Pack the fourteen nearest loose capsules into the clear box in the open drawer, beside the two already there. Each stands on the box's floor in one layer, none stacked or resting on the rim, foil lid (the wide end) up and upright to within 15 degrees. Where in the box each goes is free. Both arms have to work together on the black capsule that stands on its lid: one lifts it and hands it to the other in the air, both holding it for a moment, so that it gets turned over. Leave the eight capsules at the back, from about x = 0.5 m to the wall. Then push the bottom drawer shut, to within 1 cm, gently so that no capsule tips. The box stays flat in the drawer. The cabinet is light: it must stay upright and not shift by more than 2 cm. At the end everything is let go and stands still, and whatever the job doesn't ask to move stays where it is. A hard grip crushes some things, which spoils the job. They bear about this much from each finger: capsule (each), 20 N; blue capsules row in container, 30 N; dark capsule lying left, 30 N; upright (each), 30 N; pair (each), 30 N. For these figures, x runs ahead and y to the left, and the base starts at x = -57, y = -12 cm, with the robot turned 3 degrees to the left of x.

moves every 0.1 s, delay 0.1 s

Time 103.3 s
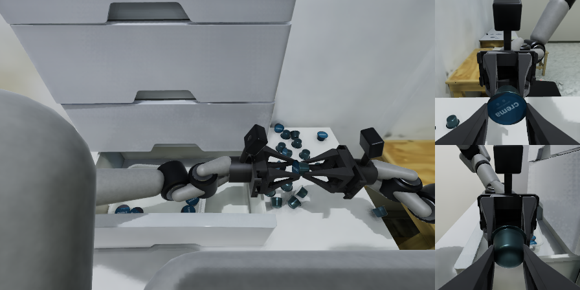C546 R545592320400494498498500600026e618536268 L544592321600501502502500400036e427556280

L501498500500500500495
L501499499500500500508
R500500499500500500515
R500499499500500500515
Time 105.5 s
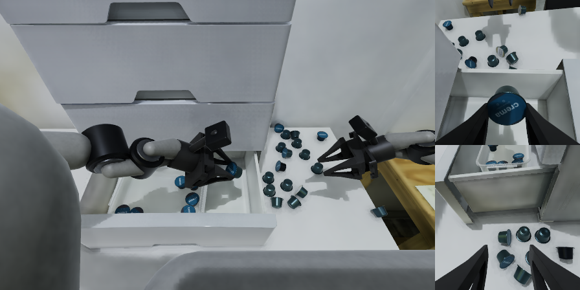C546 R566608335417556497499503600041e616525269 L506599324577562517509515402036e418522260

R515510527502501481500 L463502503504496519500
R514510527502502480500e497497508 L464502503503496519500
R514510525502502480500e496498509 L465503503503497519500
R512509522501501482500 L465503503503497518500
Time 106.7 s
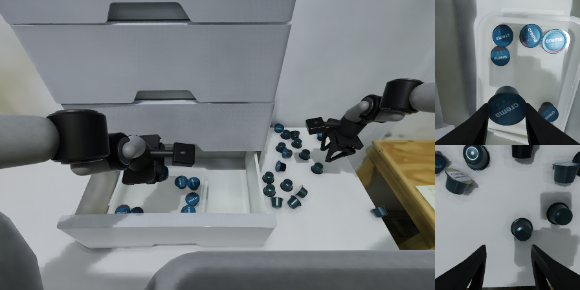C546 R583625360487599500502501600043e604525286 L465607328511593534502534406036e420512252

R505508510501501491500 L491517508500499505500
R504509507501500495500 L497514506
R507512507501501495500 L497514507
R507514506500501495500 L497515507
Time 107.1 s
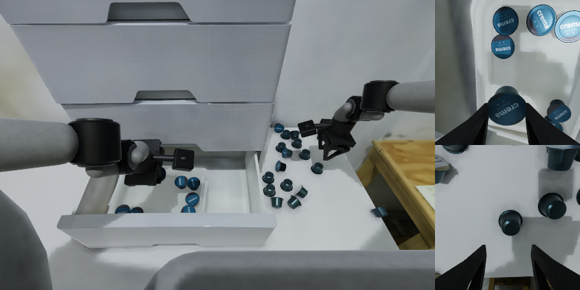C546 R585629364497600500502500600043e600528291 L462615331506594534502534406036e420516258

R502510503500500497500 L499508505
R502508502 L500504504
R504507502 L499502504e503498506
R504508502 L499503504
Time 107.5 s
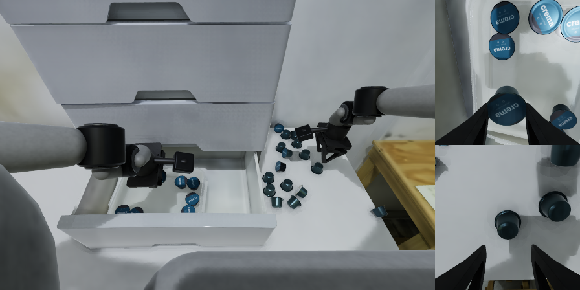C546 R584633364500600499501501600043e599530293 L462617333506594534502534406036e420518261

R502507502 L500502502
R501506502 L500501502
R501505503
R502505503
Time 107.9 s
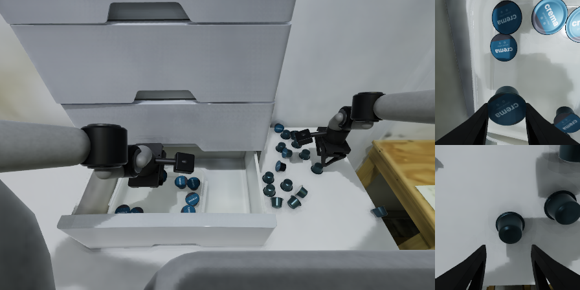C546 R585637364500600499502501600043e598532293 L462619333506594534501534406036e421518262

R502503503
R501500503
R501497505
R501497505
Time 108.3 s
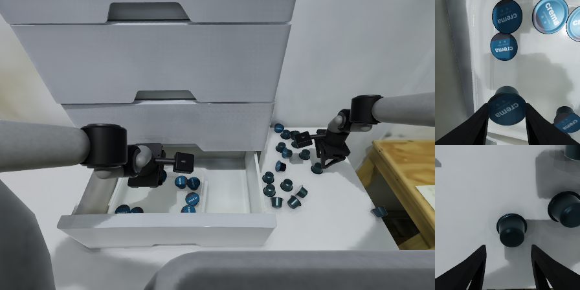C546 R585638363500600498501502600043e598533294 L462619333506594534501534406036e421518262

R501497505
R501497504
R501498503
hold
hold
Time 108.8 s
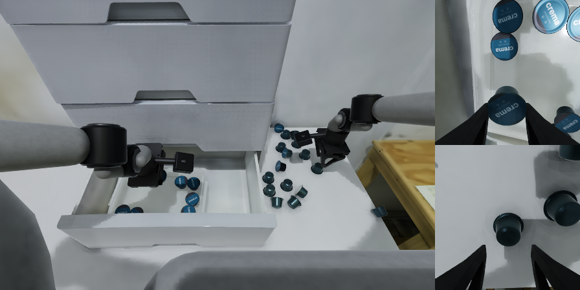C546 R586637365500600500502500600043e598533294 L462619334506594534502534406036e421518262

hold
hold
R500502500 L500502501
R500504500 L500505502
R499508499 L501512505
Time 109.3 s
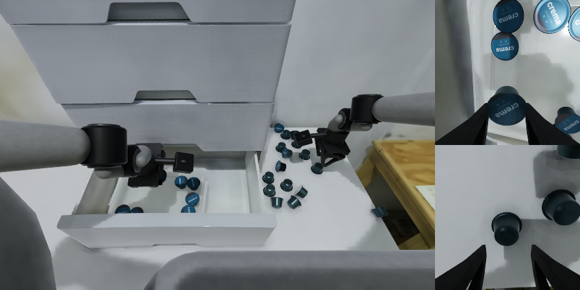C546 R586638365500600500502500600043e598534294 L462620334506594534502534406036e421519264

R498512500 L502517507
R498513500 L502520506
R498512499 L503519504
R499507500 L502513504
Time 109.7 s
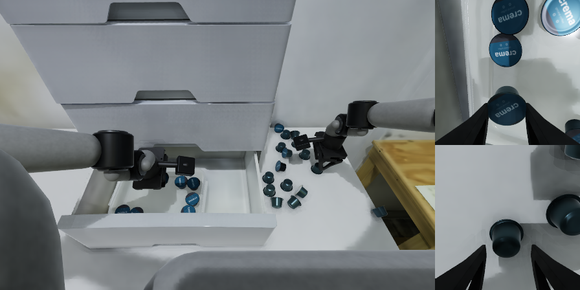C546 R585643365500600500502500600043e597537295 L462627337506594534502534406036e421523268

R500504500 L502510504
R500502501 L501509504
R499502500 L500508503
L501505502
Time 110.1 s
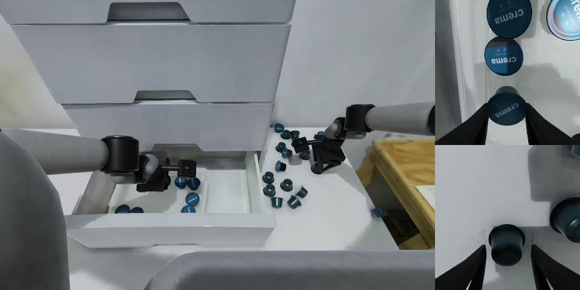C546 R586645365500600500502500600043e597538296 L462632338506594533503533406036e422526271

R499499500500500499495 L501503503
R500499500500501499495 L500504504
R500499500500500500495 L499505503
R500499500500500500495 L500504502
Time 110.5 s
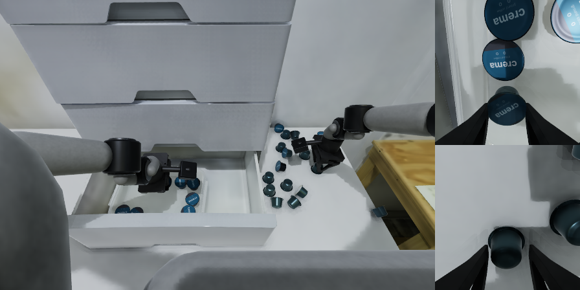C546 R585645365501600500502500600039e596538296 L462634339506594533503533406036e422528272

R501499500500500500495 L501503502
R501499500500500500495 L501501502501501500514
R501500500500500500495
R501500500500500500495
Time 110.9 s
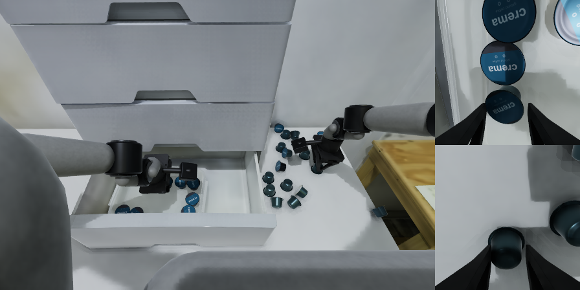C546 R585645365501600500502500600032e596538296 L463635339507594534502534406045e422529273

R501500500500500500495 L499499501500500500495
R499500500500500500495 L499499500500500500495
R500499500500500500495
R500499500500500500495
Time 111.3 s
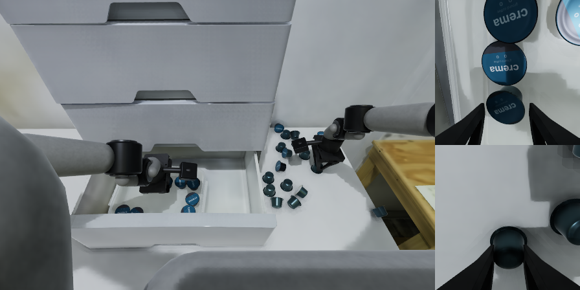C546 R585645365501600500502500600027e596539296 L463635340507594534502534406044e422529273

R500499500500500500495
R499499500500500500508
hold
R500495500 L500495497
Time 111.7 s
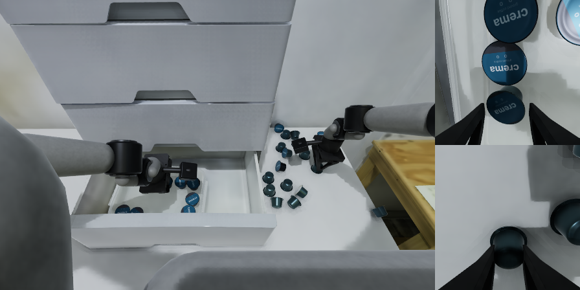C546 R585645365501600500502500600026e597538296 L463635340507594534502534406044e422529272

R499492500500500502500 L500492496499501498500
R500482499500500505500 L500483491499501495500
R499472499500500508500 L500475487499501493500
R499464497501501511500 L499467482498501491500
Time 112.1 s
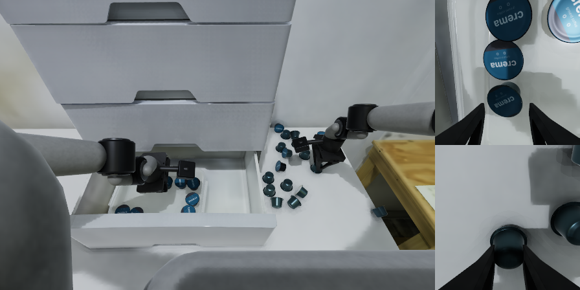C546 R584641364495600500501500600026e599536293 L463630337513593534502534406044e421525267

R496462493500501513500 L497461480497501489500
R492467486499500515500 L499458479497501488500
R489470484500500517500 L501459480498500488500
R486475480500500518500 L511465481497501487500
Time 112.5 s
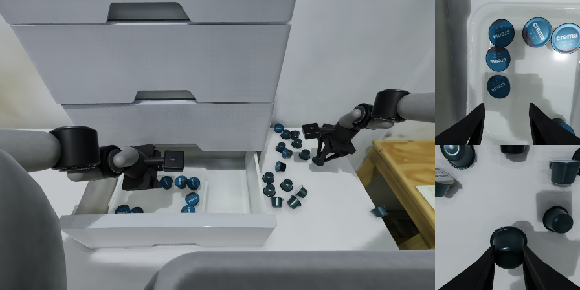C546 R581630361476597500501500600026e604530288 L464616330528591530505530405044e419516255

R485477478500500518500 L519470484496502485500
R492485486499501511500 L514482492498501491500
R492488486499501510500 L518487496499501491505
R486485483499500513500 L530487495498502487505
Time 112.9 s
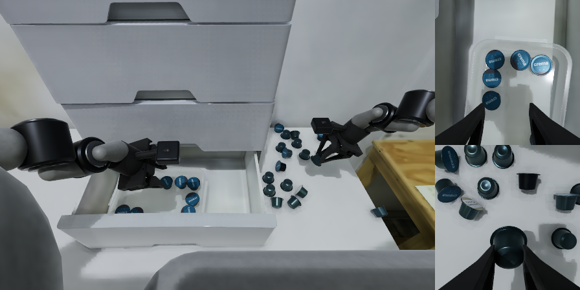C546 R574623354455589501501500600026e610527280 L471607325545586526507526404045e419512247

R489487484499499512500 L528488496498502488500
R492488484499500511500 L529491495497502489500
R487485482499500514500 L536491496497503487500
R487486483499500513500 L536491496497503487500
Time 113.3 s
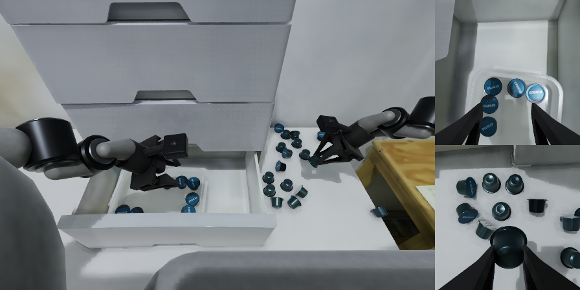C546 R569617348439579501500499600026e613526276 L482603324559577522509522403048e418514249

R489487482499500513500 L535491496497503486506
R486484479499499516500 L537490496497503484506
R490488483499499512500 L527493498498502488500
R491489483499500512500 L525494498497502487500
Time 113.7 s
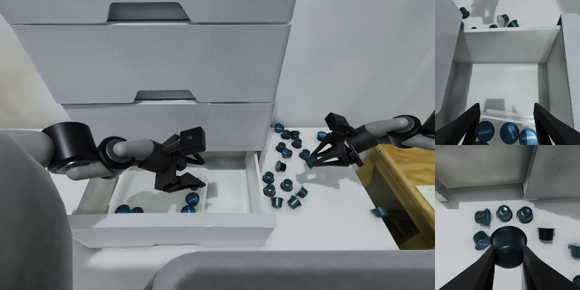C546 R564612343426567500500500600026e615526272 L496600322574565517507517402053e418518255

R485484480499499516500 L528492499497502483500
R483483478499499519500 L531493498496503481500
R485484478499499519500 L530494497495503481500
R485484478499499519500 L529493498495503482500
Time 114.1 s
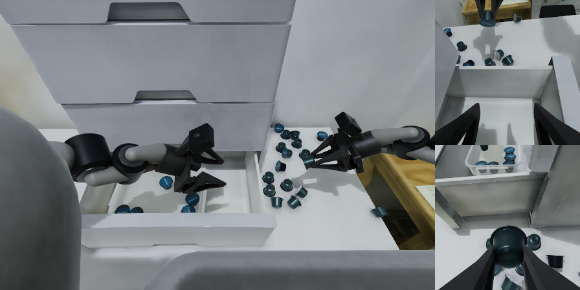C546 R557605336411546500500499600026e617528269 L507597322589544512508511401053e418525261

R485483478499499519500 L530493496495503482500
R485484477499499519500 L530493496495503481500e501534516
R485485476498499519500 L529494496495504481500e502538516
R485485477498499518500 L529495494495503482500
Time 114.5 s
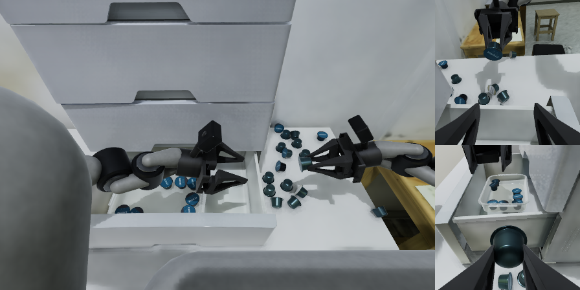C546 R552599330403524500499498600026e618531268 L518594321597523507506506400053e418535267

R486485479499499517500 L528497495496503485500
R491491486499499511500e504509495 L519495499498502491500
R494494489499499507500e503507495 L516496501498501494500
R496494491500499506500 L515497500498501495500
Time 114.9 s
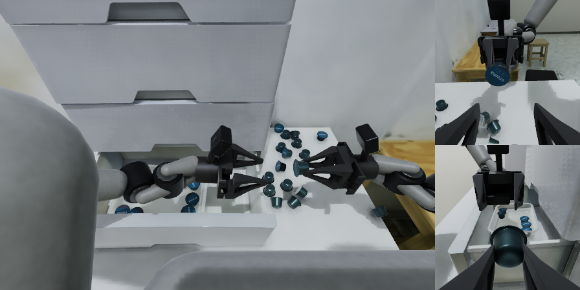C546 R547595323400504499499500600026e619536266 L527593319600506503503502400053e420546272

R496492491500499506500 L516497500499500496500
R496493494499499505500 L511497501499500497500
R497494495500499504500 L508498502
R498496495500499503500 L508499502
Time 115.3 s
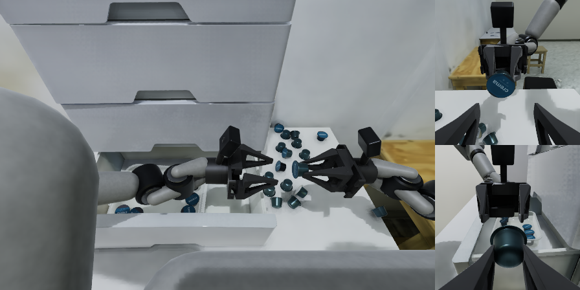C546 R546593321400497499499499600026e620537266 L532592319600501501501500400053e422550274

R498496495 L508499502
R498495496499499503500 L508499502
R498495497 L506500502
R498497497 L505500502
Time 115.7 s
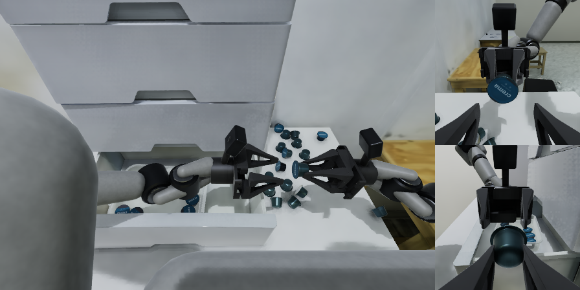C546 R546593321400495499499500600026e620538266 L535592319600500501501500400053e423551276

R498497497 L505500502
R498496497 L503500502
R499496498 L502500502
R500497499 L501501502
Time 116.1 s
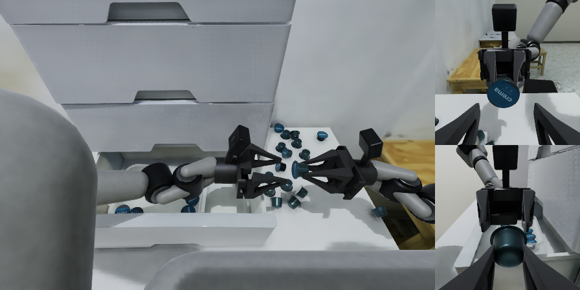C546 R545592320400494498498500600026e620538266 L536592319600500501501500400053e423552276

R500498499
L500500502
L500500502
L500500502
hold
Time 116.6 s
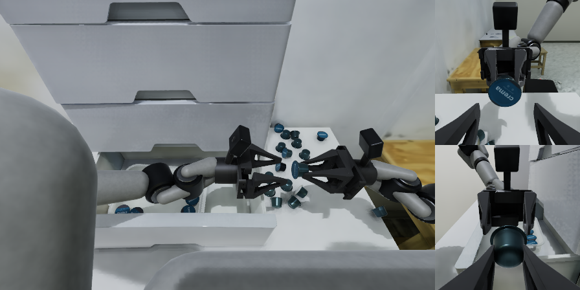C546 R545592320400494498498500600026e620538266 L537592320600501502502500400053e424552276

hold
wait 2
L502498500
L504498501
L508496500
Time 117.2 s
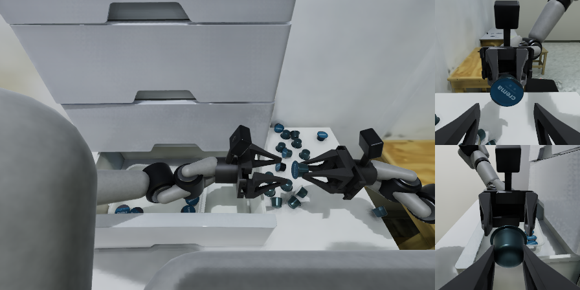C546 R545592320400494498498500600026e620538266 L537592320600501502502500400053e424552277

L510496500
L509496499
L508496499
L508497499
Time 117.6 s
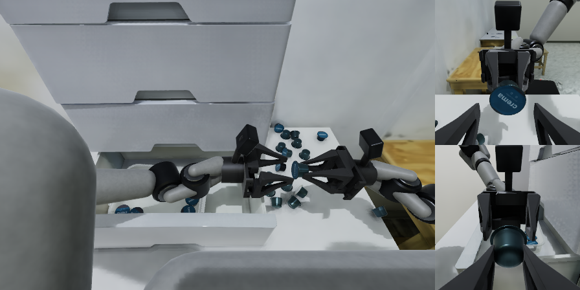C546 R545592320400494498498500600026e620538266 L540592320600501502502499400053e425554278

L508497499
L506497500
L504498500501500499496
L503499500
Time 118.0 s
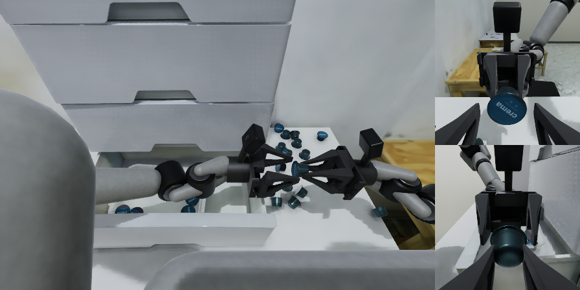C546 R545592320400494498498500600026e620538266 L543592320600501502502500400052e426555279

L502499500500500500495
L501498500500500500495
L501498500500500500495
L501498500500500500495
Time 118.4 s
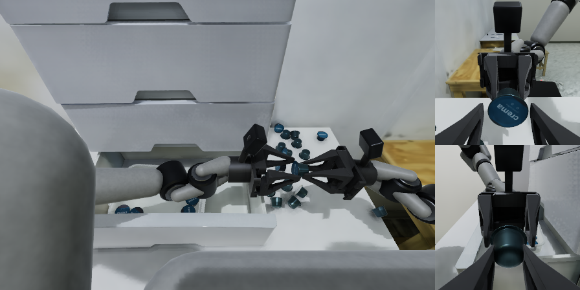C546 R545592320400494498498500600026e620538266 L544592320600500502502500400044e427555280

L501498499500501500495
L500498499500500500495
L500498499500500500495
L500499499500500500495
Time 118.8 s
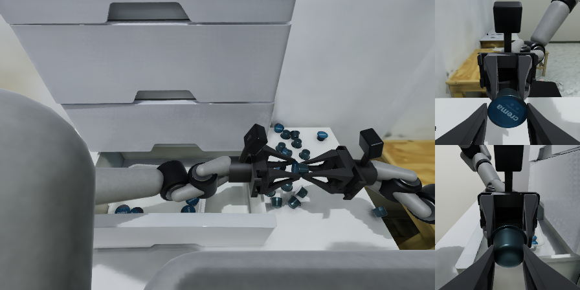C546 R545592320400493498498500600026e620538266 L544592320600500502502500400036e427555280

L500499500500500500495
L500499500500500500495
L500499499500500500495
L500499500500500500508
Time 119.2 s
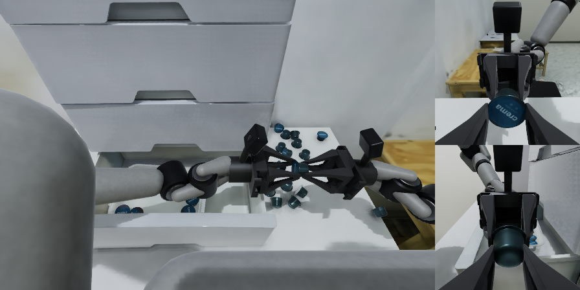C546 R545592320400493498498500600026e620538266 L544592320600500502502500400035e427555280

hold
R500499500500500500515
R500499500501500500515
R500499500500500500510
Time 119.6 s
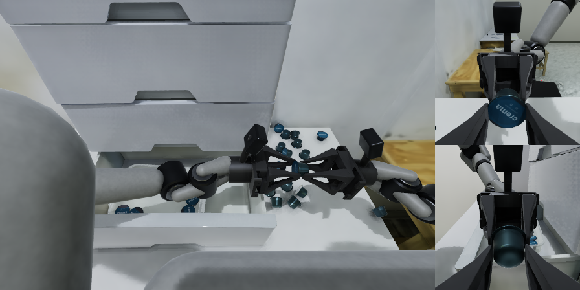C546 R545592320400493498498499600039e620538266 L544592320600500502502500400035e427555280

hold
hold
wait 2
R504500501501499499500 L497499500
R508500501 L493499500500500502500
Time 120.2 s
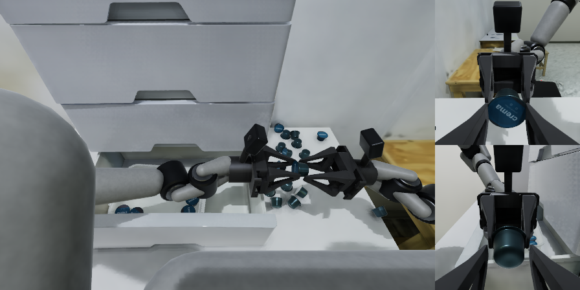C546 R545592320400493497498499600040e620538266 L544592320600500502502500400035e426554279

R514501502504498497500 L483501501501499507500
R520502505506497495500 L475502501502499510500
R522504508509496492500 L468502502503498513500
R520506510510495491500 L464503502503498515500
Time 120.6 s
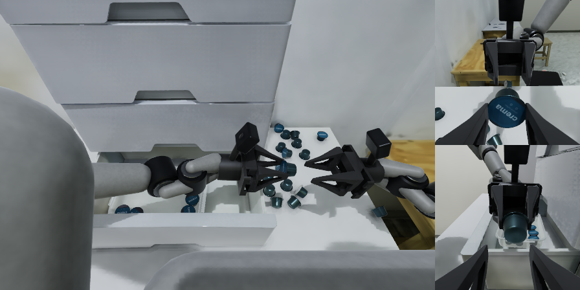C546 R551594321400500492492493599040e620538266 L535593321599513505505502400035e423547276

R512504507508495494500 L474501501503499511500
R504504510509494495500 L474501501503498511500
R501508513511492492500 L470503499502498514500
R501505513509495493500 L473502501502498512500
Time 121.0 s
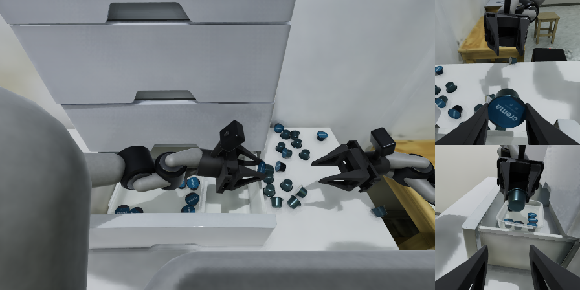C546 R555598324402512484482483597040e619540269 L523596321595531509507506400035e419536270

R500503513510494494500 L472501503503499512500
R501507516512493492500 L470502499503499515500
R500504514509494493500 L474501501502498512500
R498504513509494493500 L473500502503498512500
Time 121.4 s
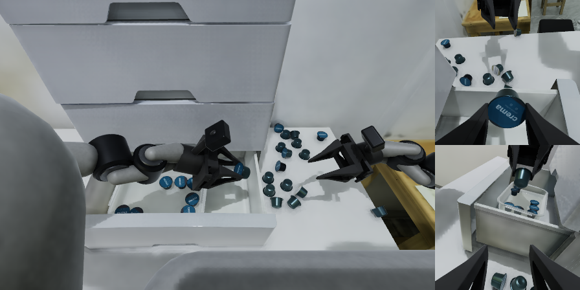C546 R555601328405524478472473592040e617542273 L511597323587547514510511401035e418526263

R501508515512492491500 L469503500503499514500
R500504515510494494500 L474501500502499511500
R498504514509494494500 L473501502502498512500
R500508515511492492500 L469503499502498515500
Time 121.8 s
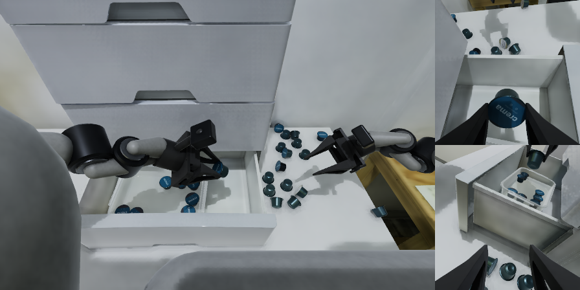C546 R556605332411537473460466585040e615544278 L500599324577561517510515402035e417520257

R500504514509494494500 L475501500502499512500
R498503514510494494500 L474501501502498512500
R501508515512492491500 L470503500502498515500
R500503515509495494500 L476501500502499511500
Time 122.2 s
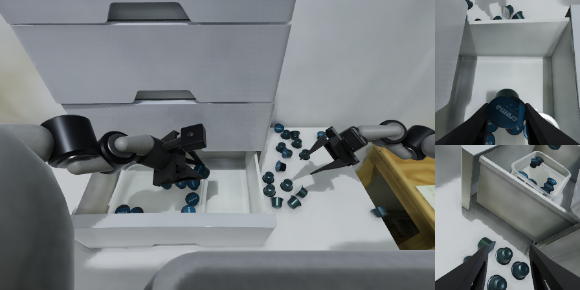C546 R557610337420552470446460575040e612546282 L488601324562575521509520402035e418515251

R497502516510495495500 L475500501503499511500
R500507517512493492500 L470503500502498515500
R498502514509495495500 L476501500502498511500
R497500514509495495500 L477500501502499511500
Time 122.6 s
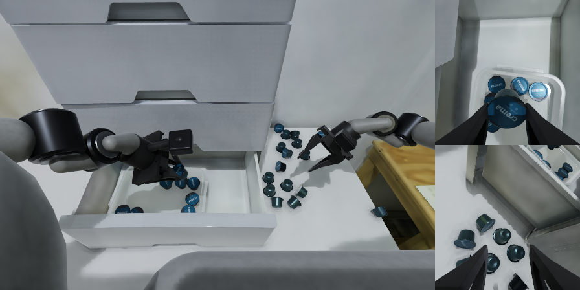C546 R557613342428562470437457565040e609548286 L476602326548584526509525404035e419512247

R500505516512493492500 L471503499502498515500
R499502515510495495500e496505505 L477501500502498511500
R497501514509495495500e496506505 L477500500502498510500
R498508513510493492500 L470503501502498515500
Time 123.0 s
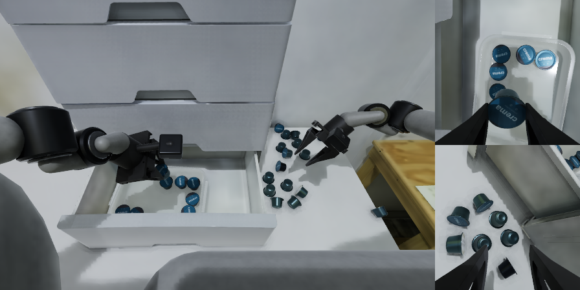C546 R558615347438574475427457553040e607549289 L466604326532590530506529405035e419510244

R496507509508494495500 L476502500501498511500
R494504511509493496500 L481504502502499509500
R498507515512491492500 L475509504502498513500
R496508517513491491500 L476517508502498512500
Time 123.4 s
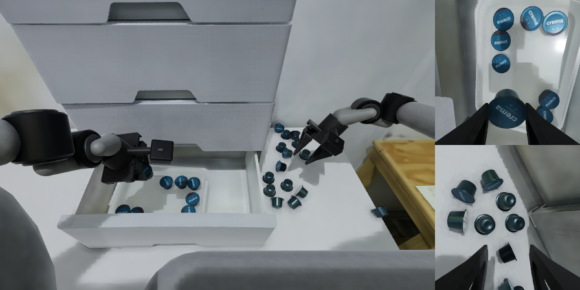C546 R559620351449583479418460541040e605551290 L456606327516593532504532405035e419510244

R494508516513490492500 L485522513502500508500
R496510516513490491500 L491527512500500504500
R496510516513490491500 L498526511
R494511514512491493500 L501517510
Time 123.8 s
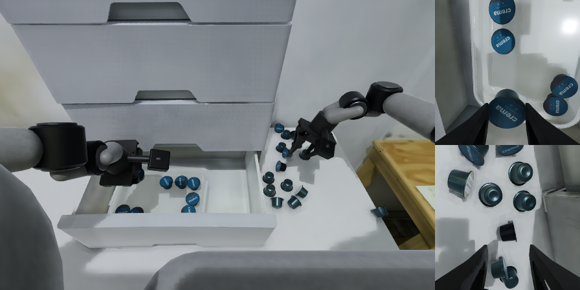C546 R560625359467594492407469519040e603556292 L450616331506594534502534406035e419514251

R494513512511492493500 L502511507
R493516508507494495500 L501504503
R491515505504496499500
R492512504503497500500
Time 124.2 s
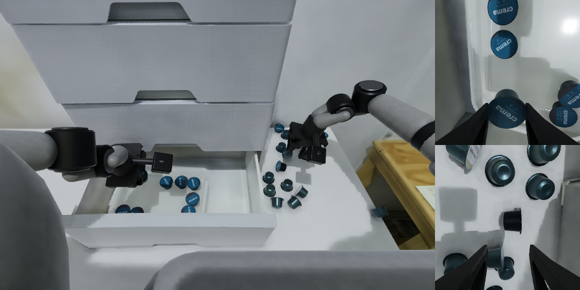C546 R559631363476597500403476507040e600562293 L450619333506594534502534406035e418517255

R494510501
R493507500
R493505501
R494504502e497499502
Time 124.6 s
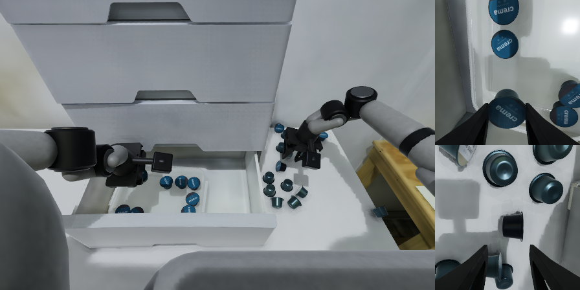C546 R558635364478597502403478506040e598566293 L450618333506594534502534406035e418517255

R495503501e498497502
R498504501
R497503502
R496501501
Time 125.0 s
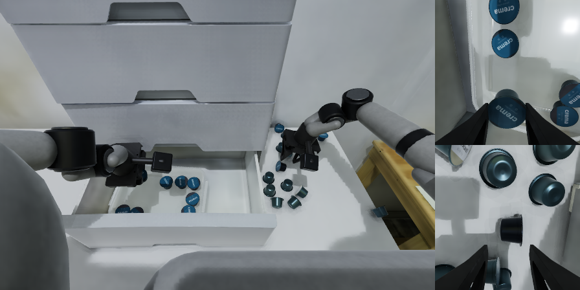C546 R557637364477597502403477505040e598566293 L450618333506594534502534406035e418517255

R497500500
R498500501
R498500500
R497500500
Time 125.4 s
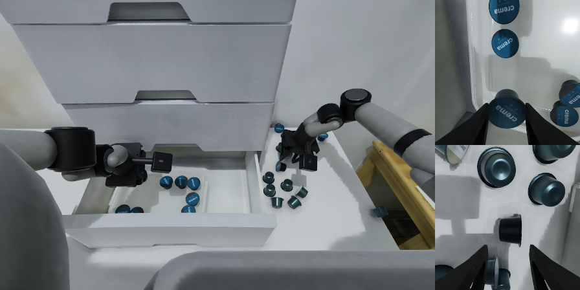C546 R557637364477597502403477505040e597566294 L450618333506594534502534406035e418517255

R497499500
R498499500
hold
hold
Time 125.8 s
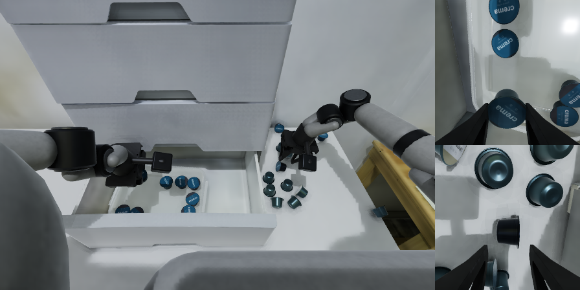C546 R556638364476597502403476505040e597567294 L450618333506594534502534406035e418517256

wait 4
R500501500 L501502501
R499503500 L501505502
R499509500 L502512505
R497513499500501500500 L502517507500500499500
R496514498 L502520507
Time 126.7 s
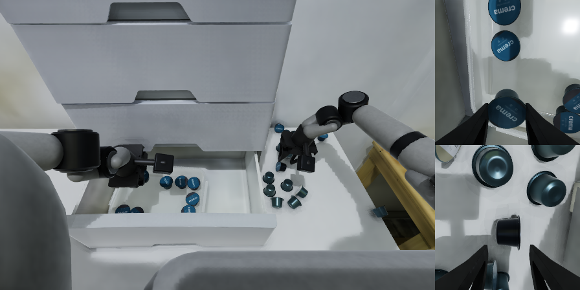C546 R556640364476597502403476506040e596568294 L450622335506594534502534406035e418519258

R497512499 L503519505
R497507501 L504513504500501498500
R498504501e500495502 L504510504
R499503500e501494502 L501509504
